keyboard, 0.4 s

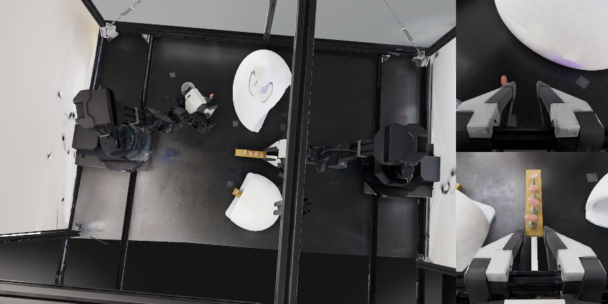R 115 1450 205, -80 60 9, 10 -2 99, 23. L -72 1431 381, 63 61 47, 60 -2 -80, 25. Camera 1488, -1 99 15, 100 1 0

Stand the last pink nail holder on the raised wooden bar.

R> x23 L> a7 f3 w12 q3
